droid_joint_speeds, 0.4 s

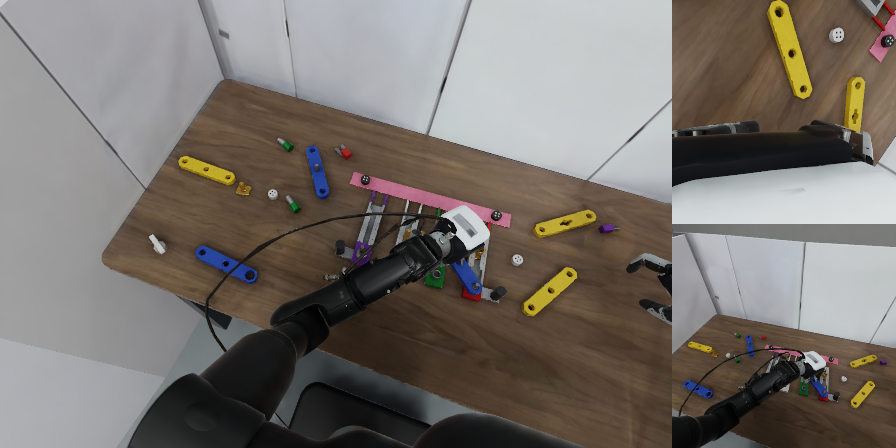R joints -67 -82 118 -11 -1 7 -43, 419 -349 136, 15 32 -94, 79 53 31, 48, tips -49 124 171, -44 188 168, -39 122 101, -55 121 97, -76 122 92. L joints -30 3 -35 -2 79 10 -54, 426 -48 27, -7 -5 -100, 68 -73 0, 43, tips 30 126 178, 28 186 176, 27 120 107, 46 120 106, 67 124 106. Camera 56 99 807, 42 13 -90, 31 -95 0

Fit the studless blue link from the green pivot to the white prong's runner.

[0.00, 0.00, 0.00, 0.00, 0.00, 0.00, 0.00, 0.53, 0.000, 0.000, 0.000, 0.000, 0.000, 0.000, 0.000, 0.000, 0.000, 0.000, 0.000, 0.000, 0.000, 0.000, 0.000, -0.04, 0.12, 0.11, -0.54, 0.03, 0.10, -0.55, 0.46, 0.000, 0.000, 0.000, 0.000, 0.000, 0.000, 0.000, 0.000, 0.000, 0.000, 0.000, 0.000, 0.000, 0.000, 0.000]
